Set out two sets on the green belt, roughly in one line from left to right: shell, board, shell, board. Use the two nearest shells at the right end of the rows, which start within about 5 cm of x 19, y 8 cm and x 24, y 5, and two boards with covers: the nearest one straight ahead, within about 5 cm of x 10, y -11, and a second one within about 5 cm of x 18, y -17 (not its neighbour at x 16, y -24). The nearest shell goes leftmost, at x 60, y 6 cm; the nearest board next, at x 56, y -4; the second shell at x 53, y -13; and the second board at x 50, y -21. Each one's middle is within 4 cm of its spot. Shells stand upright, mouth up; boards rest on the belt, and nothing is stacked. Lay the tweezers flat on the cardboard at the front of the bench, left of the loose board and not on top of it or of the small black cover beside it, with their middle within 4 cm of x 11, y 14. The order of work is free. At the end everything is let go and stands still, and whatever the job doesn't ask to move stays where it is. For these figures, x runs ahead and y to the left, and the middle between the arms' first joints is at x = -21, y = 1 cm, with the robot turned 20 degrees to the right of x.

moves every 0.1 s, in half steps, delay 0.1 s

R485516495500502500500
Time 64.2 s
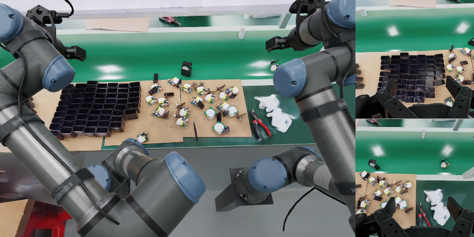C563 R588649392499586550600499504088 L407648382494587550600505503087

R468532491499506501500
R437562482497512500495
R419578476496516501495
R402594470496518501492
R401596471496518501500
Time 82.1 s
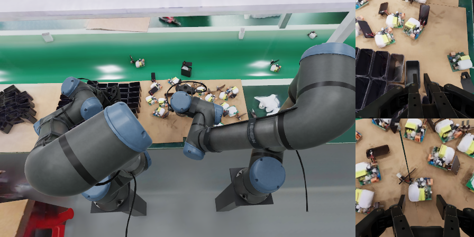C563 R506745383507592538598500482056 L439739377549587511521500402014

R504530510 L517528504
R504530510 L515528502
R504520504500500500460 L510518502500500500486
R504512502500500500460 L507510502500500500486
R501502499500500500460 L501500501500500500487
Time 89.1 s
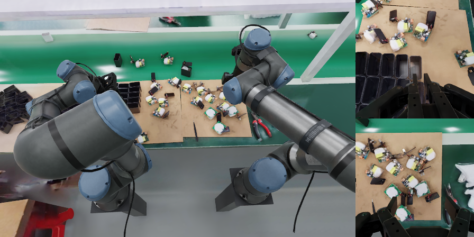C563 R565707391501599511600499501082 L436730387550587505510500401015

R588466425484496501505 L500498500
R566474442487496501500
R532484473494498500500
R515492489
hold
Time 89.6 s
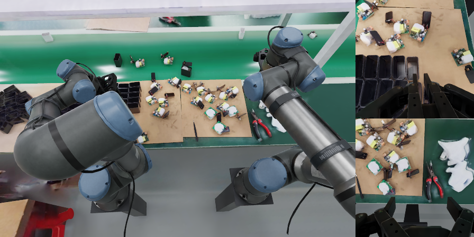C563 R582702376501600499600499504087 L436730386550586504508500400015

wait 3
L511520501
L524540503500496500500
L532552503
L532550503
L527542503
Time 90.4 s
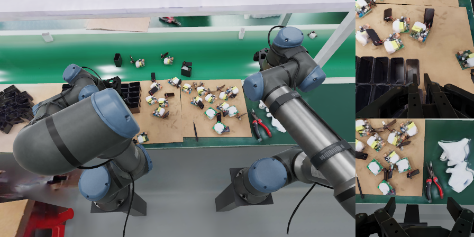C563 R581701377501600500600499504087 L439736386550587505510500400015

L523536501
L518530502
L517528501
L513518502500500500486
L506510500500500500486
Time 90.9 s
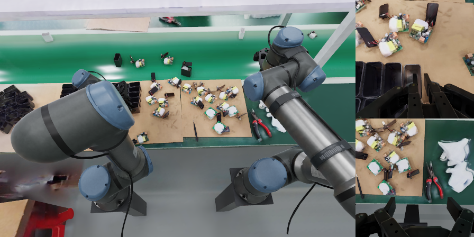C563 R581701377500600500600500504087 L444744386550587505510500400014

L501502501500500500487
hold
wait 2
L501486499
L501470499
L499436501
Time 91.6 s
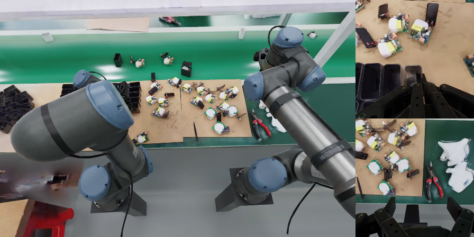C563 R581701377500600500600500504087 L444743386550587505510500400002

L500416503
L500420503
L500440503
L499472501
L499486501
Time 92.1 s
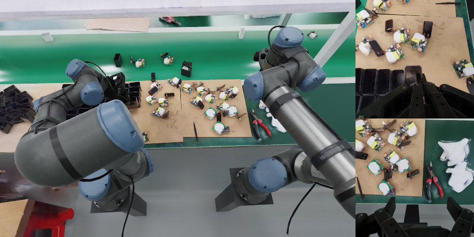C563 R581701377500600500600500504087 L444729386550587505510500400002

hold
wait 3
L505500520500488500498
L509500543501474499498
L522500583501450499498
L526502606501436499498
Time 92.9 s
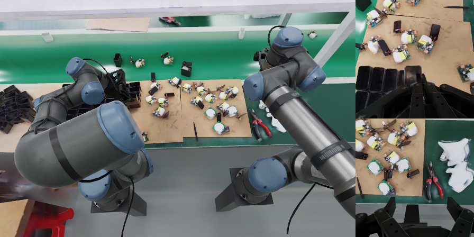C563 R581701377500600500600500504087 L445727392549587511520501402002

L531502626500424497498
L530502627502424496498
L531500629502424496498
L529500630501424499498
L529502630500422497498
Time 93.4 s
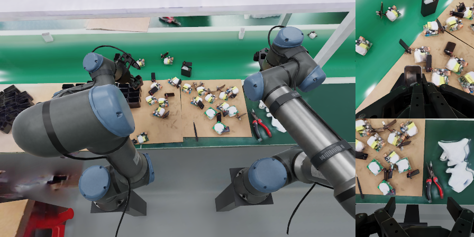C563 R581701377500600500600500504087 L451727419536586537571501429002

L531504632500422497498
L531516634500430497498
L532524636500438500498
L531544634499454501498
L532552630497464500498
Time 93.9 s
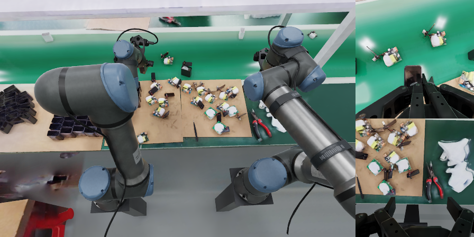C563 R581701377500600500600500504087 L458730450512585551597500478002

L530564625496476498498
L530566619494480500498
L522564583496490501498
L515556552499494501498
L506536516500498500514
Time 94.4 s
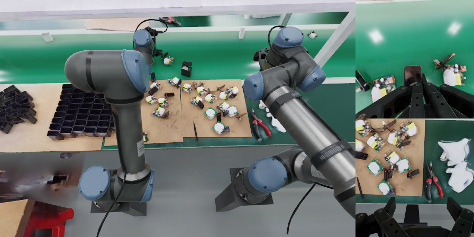C563 R581701377500600500600500504087 L463743475503587550600500495002

L504516507500498500512
L501504499500500500512
hold
hold
hold
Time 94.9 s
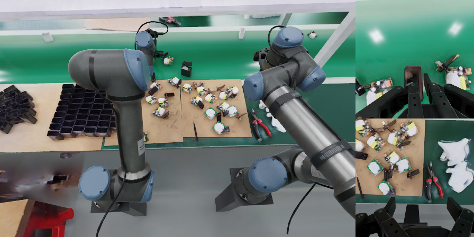C563 R581701377500600500600500504087 L464746477502586550600500496014

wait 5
L500478494
L501456489
L510440466
L519442447
L540456410504500499500
L550466389507500499500
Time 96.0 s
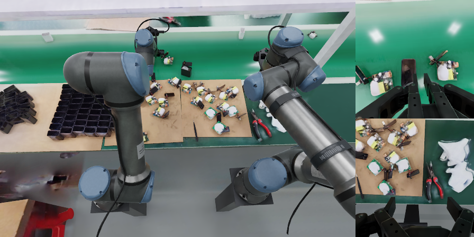C563 R581701377500600500600500504087 L466738469502587550600500495014

L562476373504498499500
L561480374500498500500
L561486371490496501500
L561490371484494501500
L561492368477492499500
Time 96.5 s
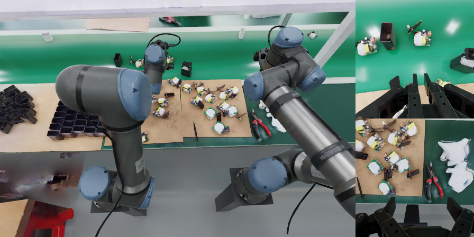C563 R581701377500600500600500504087 L480734441502587549600500497014

L561496368475492499500
L561496368472492499500
L563498370472492499500
L563496367472490499500
L563498367472492499500
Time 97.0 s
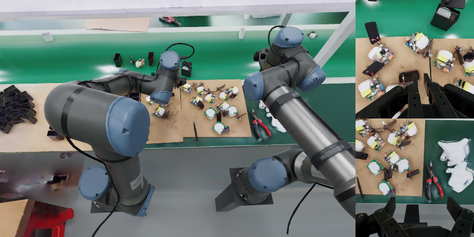C563 R581701377500600500600500504087 L494734411500596529600499503014

L563496367472492499500
L563498370475492499500
L563500370475492499500
L563504370475492499500
L561522374480494499500
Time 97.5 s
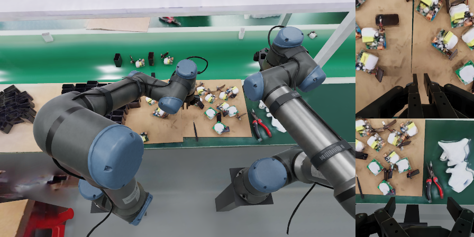C563 R581701377500600500600500504087 L509735380500600508600500510014

L558536379489496499500
L544542409
L531536433
L514518471
L506508486
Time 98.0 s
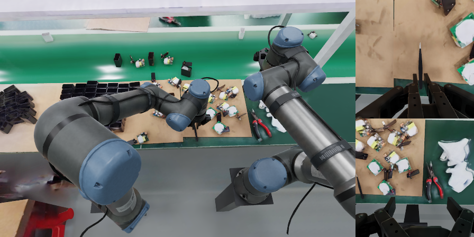C563 R581701377500600500600500504087 L519742359500600500599500512014

hold
hold
L499510511
L499520523
L500540533
L500550535
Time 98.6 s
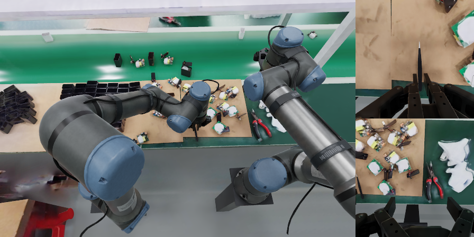C563 R581701377500600500600500504087 L519745360500600500599500512014

L500548524
L499534511
L499516501
L499506501
hold
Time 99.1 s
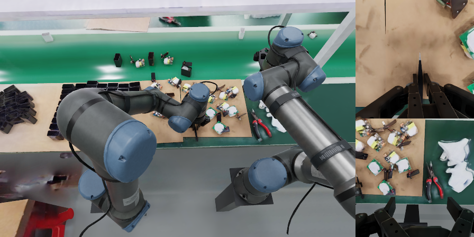C563 R581701377500600500600500504087 L519753364500600500599500512014

hold
L500502500
hold
L500504500
L500500500
hold
L499498499
L500496500
L500494500
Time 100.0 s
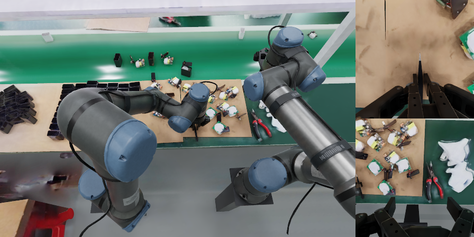C563 R581701377500600500600500504087 L519753364500600500599500512014

L501494501
L501498501
hold
hold
hold
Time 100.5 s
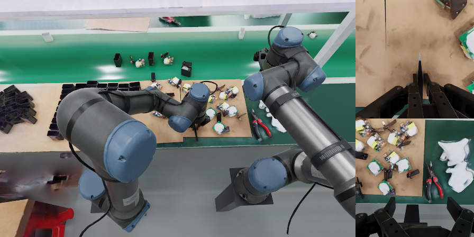C563 R581701377500600500600500504087 L519753364500600500599500512014

hold
hold
L500502500
L500504500
L500504500
hold
hold
hold
hold
L500502500
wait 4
L499502499500500500486
L499502499500500500486
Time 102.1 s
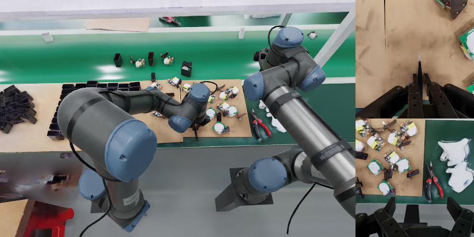C563 R581701377500600500600500504087 L520753364500600501599500512014

L499502499500500500487
hold
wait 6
L497472497
L496442498
L499414501
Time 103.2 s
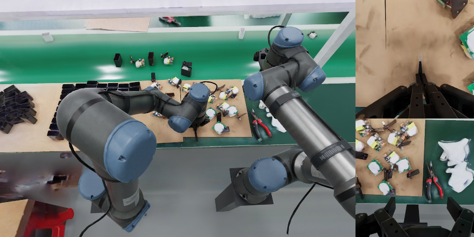C563 R581701377500600500600500504087 L519751363500600500599500512004

L500414503500498500496
L499444501
L499474501
hold
hold
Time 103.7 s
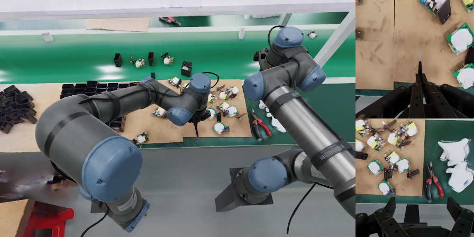C563 R581701377500600500600500504087 L519739363500600500599500513004

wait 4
L477500499500512500496
L456500497500524500496
L411500492500546500496
L383500488500560500496
L359500485500572500496
L359500485500574500496
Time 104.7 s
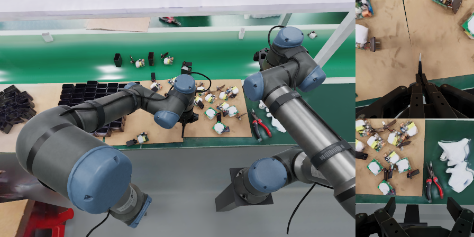C563 R581701377500600500600500504087 L502738362500600500599500483004

L358500486500574500496
L356502485500574500496
L356502485500574500496
L358502484500574500496
L359504485500574500496
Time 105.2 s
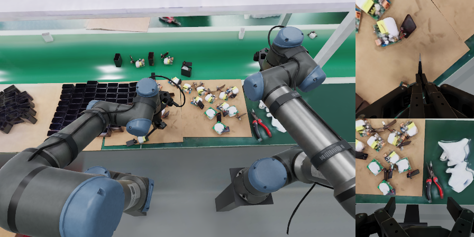C563 R581701377500600500600500504087 L469738359500600500572500431004

L359508485500572500496
L380540487500552500496
L401570487499532501496
L444580492497512500496
L469568496
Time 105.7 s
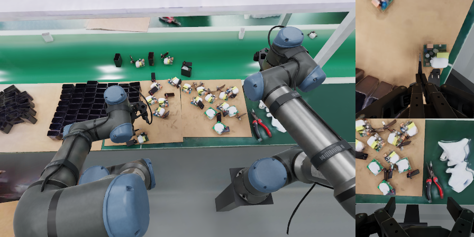C563 R581701377500600500600500504087 L442746356500600500537501407004

L493538498500500500514
L497518497500500500513
L501502499500500500513
hold
hold
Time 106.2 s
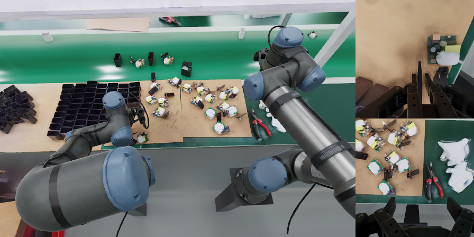C563 R581701377500600500600500504087 L440753356500600500536500407017

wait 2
L500478500
L500454500
L489408497500500500540
L480384493500500500540
L478390493501500499540
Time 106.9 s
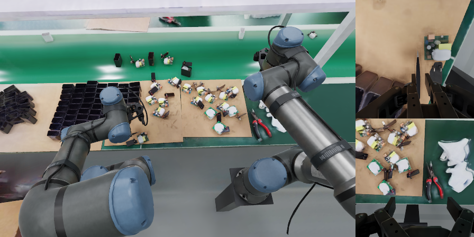C563 R581701377500600500600500504087 L439743355500600499536499407026

L483418494501500499540
L492460497500500500540
L497482500501500501530
L500502500500500500517
L500500500500500500505
